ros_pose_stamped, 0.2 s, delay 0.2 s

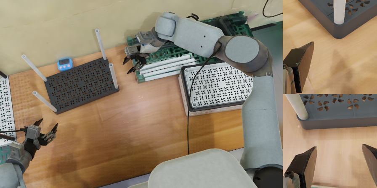R 578 24 79, -8 60 -80, 99 13 0, 49. L 426 398 60, 69 -42 -59, -51 -86 0, 69. Camera 91 83 1208, 30 -8 -95, -25 -97 0
right_pose: {position: {x: 0.5779, y: 0.0245, z: 0.0787}, orientation: {x: -0.624, y: -0.713, z: -0.210, w: 0.241}}
right_gripper: {position: 0.0490}
left_pose: {position: {x: 0.4256, y: 0.3981, z: 0.0599}, orientation: {x: 0.859, y: -0.237, z: 0.436, w: 0.121}}
left_gripper: {position: 0.0687}

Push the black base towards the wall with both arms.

finished: true
